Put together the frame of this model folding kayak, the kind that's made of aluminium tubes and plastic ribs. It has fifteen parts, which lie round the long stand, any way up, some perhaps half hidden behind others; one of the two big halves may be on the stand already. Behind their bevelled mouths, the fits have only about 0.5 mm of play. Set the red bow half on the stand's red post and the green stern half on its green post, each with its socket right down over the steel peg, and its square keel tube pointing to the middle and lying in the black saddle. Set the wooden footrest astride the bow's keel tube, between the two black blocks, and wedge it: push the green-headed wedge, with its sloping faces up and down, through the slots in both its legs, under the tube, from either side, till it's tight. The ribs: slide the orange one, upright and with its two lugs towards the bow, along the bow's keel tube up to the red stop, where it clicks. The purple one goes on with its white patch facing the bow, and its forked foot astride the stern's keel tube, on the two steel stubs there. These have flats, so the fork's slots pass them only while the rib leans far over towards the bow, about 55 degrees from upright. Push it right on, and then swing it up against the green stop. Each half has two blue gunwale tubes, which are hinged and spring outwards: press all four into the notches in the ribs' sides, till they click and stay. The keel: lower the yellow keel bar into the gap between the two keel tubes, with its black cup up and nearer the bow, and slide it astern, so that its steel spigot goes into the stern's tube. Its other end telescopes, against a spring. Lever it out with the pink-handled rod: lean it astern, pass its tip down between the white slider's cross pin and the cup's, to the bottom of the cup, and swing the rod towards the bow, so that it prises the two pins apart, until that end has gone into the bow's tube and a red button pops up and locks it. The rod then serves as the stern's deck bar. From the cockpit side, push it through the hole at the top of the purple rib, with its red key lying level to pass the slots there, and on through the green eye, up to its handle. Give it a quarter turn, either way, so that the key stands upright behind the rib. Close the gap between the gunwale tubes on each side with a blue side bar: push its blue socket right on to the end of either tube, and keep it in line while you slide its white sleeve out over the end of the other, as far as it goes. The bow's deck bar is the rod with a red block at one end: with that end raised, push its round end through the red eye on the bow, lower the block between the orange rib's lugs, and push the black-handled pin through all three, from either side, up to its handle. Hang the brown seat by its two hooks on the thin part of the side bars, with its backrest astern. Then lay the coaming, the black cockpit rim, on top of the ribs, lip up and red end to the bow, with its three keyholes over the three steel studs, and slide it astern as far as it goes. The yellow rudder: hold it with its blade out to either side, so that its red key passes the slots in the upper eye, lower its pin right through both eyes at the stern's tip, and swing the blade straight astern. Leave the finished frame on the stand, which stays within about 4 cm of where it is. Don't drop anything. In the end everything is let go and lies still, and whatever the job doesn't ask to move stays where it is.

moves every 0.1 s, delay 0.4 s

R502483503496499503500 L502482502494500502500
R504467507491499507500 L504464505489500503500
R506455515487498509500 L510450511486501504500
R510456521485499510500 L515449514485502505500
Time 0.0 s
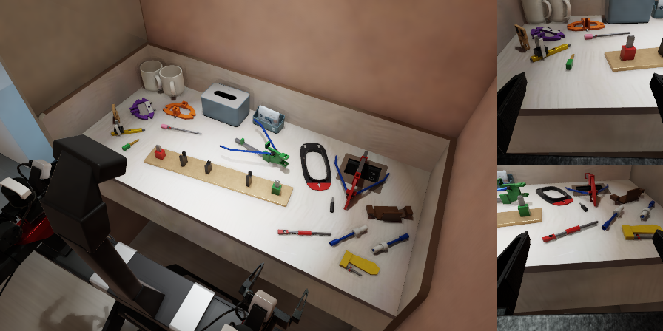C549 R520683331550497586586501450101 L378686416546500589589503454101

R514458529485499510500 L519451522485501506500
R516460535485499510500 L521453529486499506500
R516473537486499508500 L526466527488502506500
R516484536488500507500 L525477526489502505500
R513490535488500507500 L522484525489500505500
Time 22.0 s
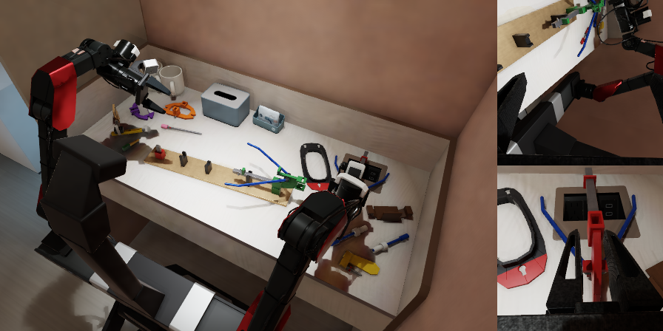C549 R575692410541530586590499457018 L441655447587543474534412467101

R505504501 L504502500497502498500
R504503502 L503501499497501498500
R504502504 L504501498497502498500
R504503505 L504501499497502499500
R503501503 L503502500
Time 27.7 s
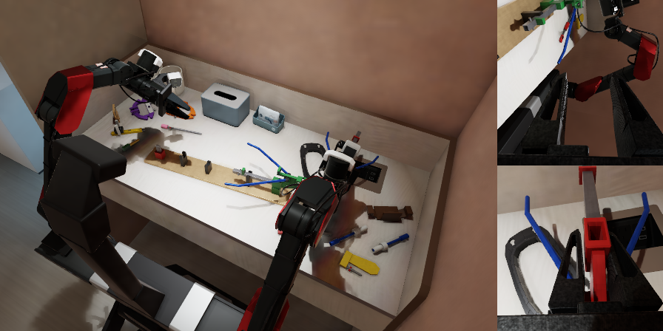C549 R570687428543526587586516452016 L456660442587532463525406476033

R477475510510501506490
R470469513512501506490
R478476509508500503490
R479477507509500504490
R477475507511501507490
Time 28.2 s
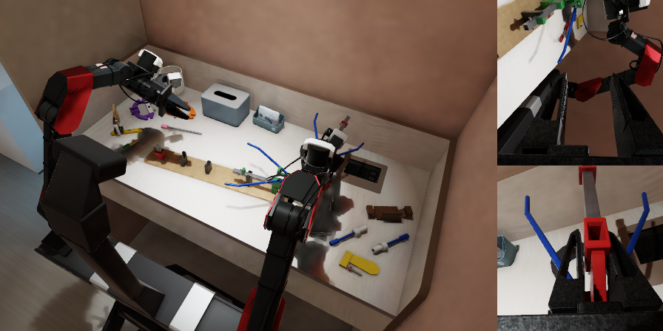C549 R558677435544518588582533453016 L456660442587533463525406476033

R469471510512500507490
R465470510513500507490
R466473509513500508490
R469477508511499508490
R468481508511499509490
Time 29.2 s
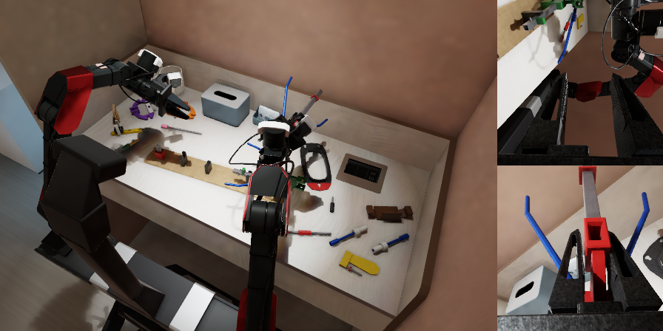C549 R531661443545503590565568466016 L456660442587533463525406476033

R468487503509498509490
R467486501511499511490
R471487501509499509490
R468490501509498509490
R466492500510499512490
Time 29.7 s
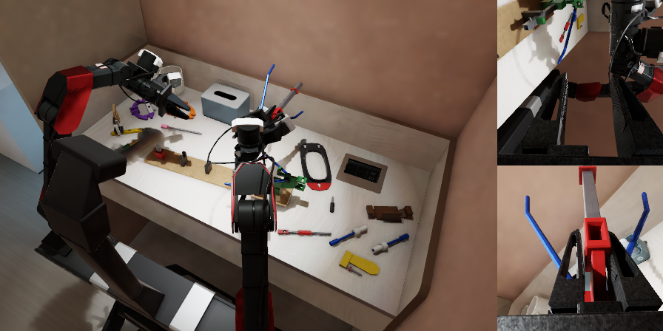C549 R516657445544498590552582476016 L456660442587533463525406476033

R470494500508498509490
R467497501508497509490
R467498500509499512490
R469499500508498510490
R466501499508497510490
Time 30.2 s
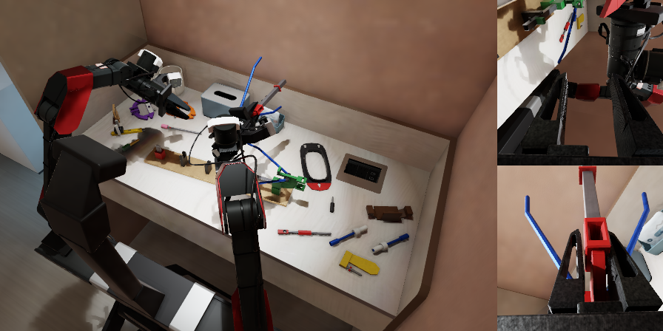C549 R503654445543494590538592488016 L456660442587533463525406476033

R466502497508498513490
R468502498507498511490
R466503496507498510490
R466504494508498512490
R468503495507497511490
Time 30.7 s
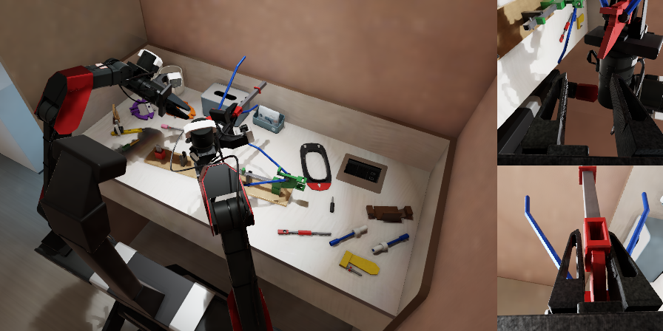C549 R487656444543492590517599501016 L456660442587533463525406476033

R468503493507498511490
R465503492508497512490
R464502492507496511490
R473501493506498509490
R480501493505499507490
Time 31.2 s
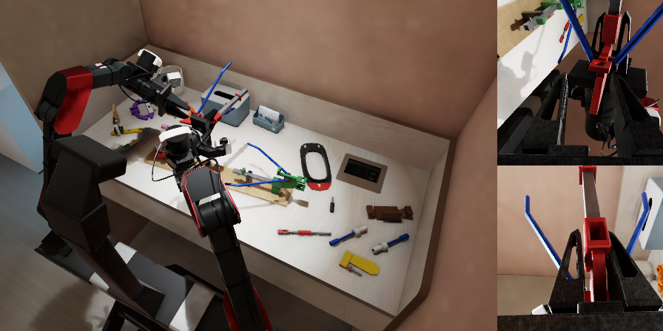C549 R473659441545491589498599511016 L456660442587532463525406476033

R482501495504498507490
R484500495504498506490
R489499496503499504490
R492499497503499503490
R493498497503499503490
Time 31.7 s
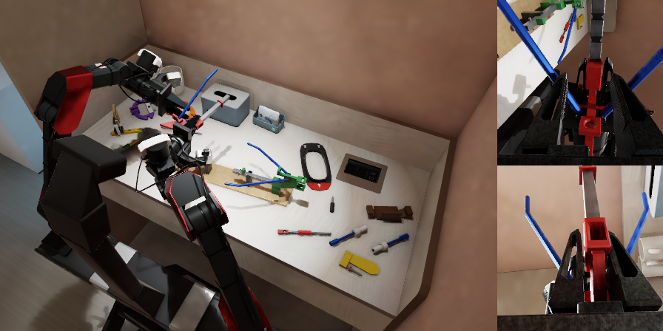C549 R460661437543491590482597519016 L456660442587533464525406476033

R494498497503500504490
R493499497502500504490
R492499497502499504490
R494498498
R497498499
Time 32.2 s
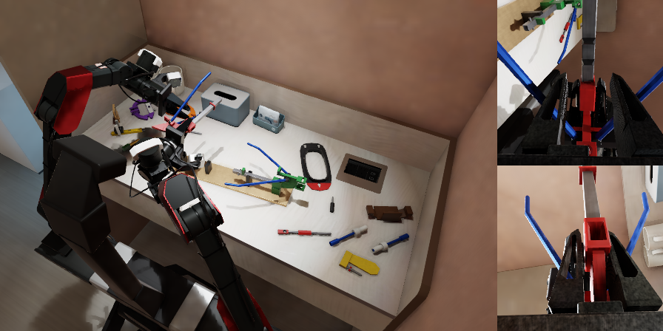C549 R457662436542490590478595521016 L456660442587533463525406476033

R500497500
R500497500
R500497500
R500497500
R500498500
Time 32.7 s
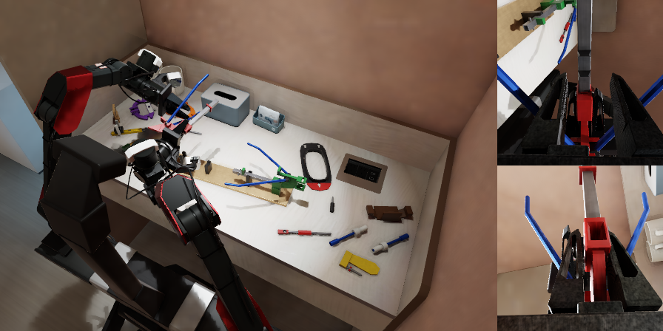C549 R454662435542490590474594522016 L456660442587533463525406476033

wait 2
L506503498
L512506496499499500500
L509505495
L507504494
L508501495
L508502495
L505502496
L505502497
L506502497
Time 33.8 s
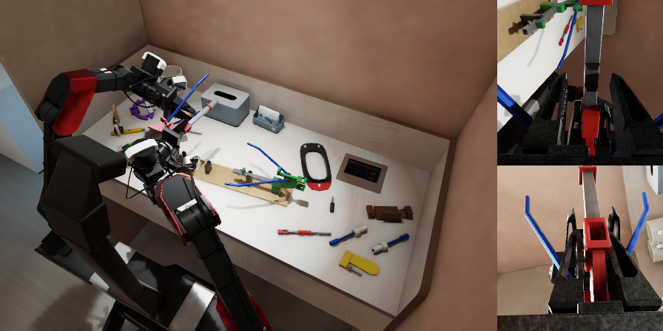C549 R454662435542490590474594523016 L461662441587532464526406478033

L506502496500500500500
L504502497
L503502498
L502502498
L501501498
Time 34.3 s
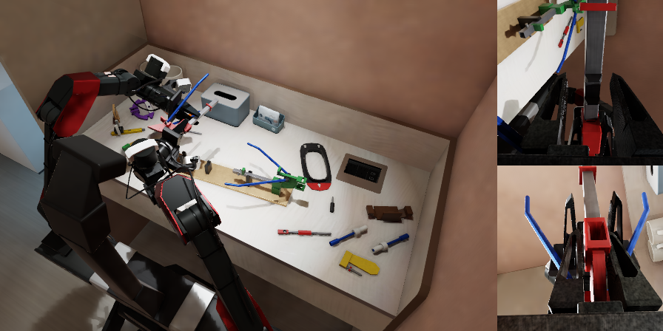C549 R454662435542490590474594523016 L464664439587532464525406478033

hold
hold
L500501499499500501468
L500500499500500501468
L500500500500500500482
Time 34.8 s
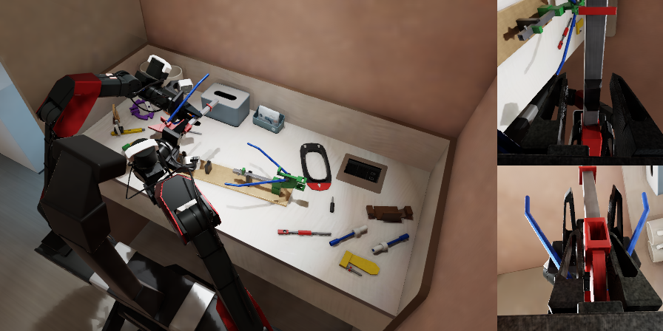C549 R454662435542490590474594523016 L465664439588532464525406477032

L500501500500500500489
L500500500500500500489
L500500500500500501489
hold
hold
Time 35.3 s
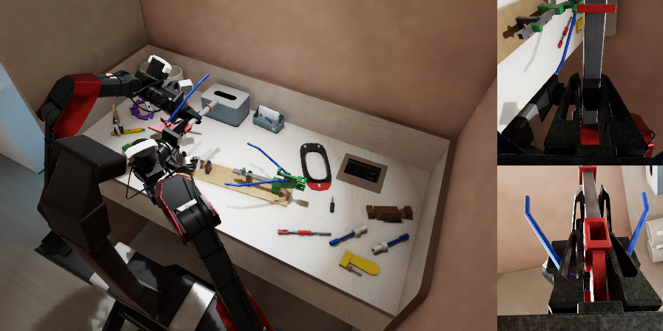C549 R454662435542490590474594522016 L465664439587532464525406478012

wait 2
R500500500500500500514
R500500500500500500512
R500500500500500499510
R500502500
R500502500
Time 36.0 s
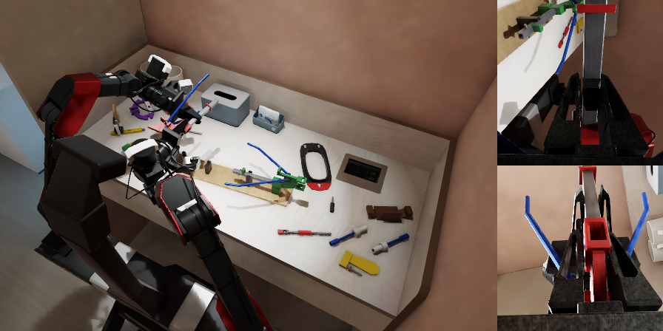C549 R454662435542490590473594523017 L465664439587533464526406478012

R500503500
R496501491
R491499481
R488498475498501497500
R488499474497501495500
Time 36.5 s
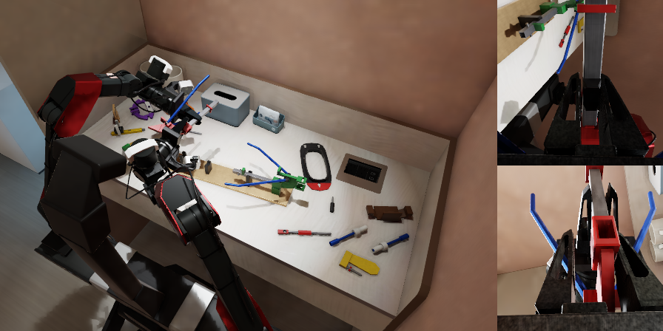C549 R454661434542490590474594523027 L465664439587533464527406478012

R494502480493502491500
R498505485490502487500
R508506494488502486500 L500505503507501500490
R514506501488502486500 L500511505513501502490
R524499508488502487500 L499514506515502504490
